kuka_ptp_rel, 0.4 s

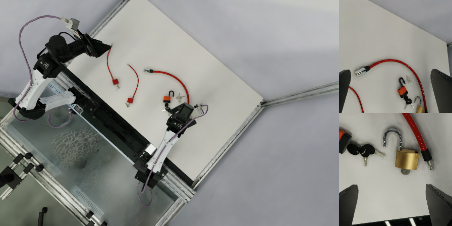R joints 11 89 77 -57 2 31, 320 -233 168, 36 2 -93, -32 -94 -15, 75. L joints -1 61 76 -32 8 -38, 326 253 395, 95 -15 -28, 6 -79 61, 91. Camera 235 -235 1277, 6 5 -100, 66 -75 0

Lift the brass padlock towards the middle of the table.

R: PTP_REL {A1 3.95, A2 2.72, A3 -8.69, A4 3.56, A5 3.28, A6 4.90}
R: GRIP(75.7)
